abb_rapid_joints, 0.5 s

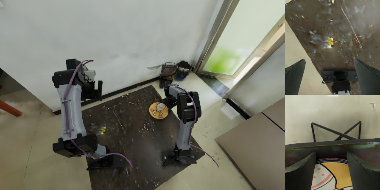R joints 4 117 81 -49 21 71, 385 -232 17, 11 -35 -93, -93 -37 3, 55. L joints 12 86 110 -88 4 11, 271 281 308, 45 2 -89, 1 -100 -2, 87. Camera -117 13 827, 62 -3 -79, -4 -100 1
T_ROB_R: MoveAbsJ [4.0,116.9,80.9,-48.6,20.6,70.6], vmax, fine, tool0;
T_ROB_R: g_MoveTo 54.6;
T_ROB_L: MoveAbsJ [12.2,85.8,110.3,-88.0,4.4,10.9], vmax, fine, tool0;
T_ROB_L: g_MoveTo 87.0;

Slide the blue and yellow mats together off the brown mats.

T_ROB_R: MoveAbsJ [4.2,115.2,81.6,-50.0,20.9,70.8], vmax, fine, tool0;
T_ROB_R: g_MoveTo 54.4;
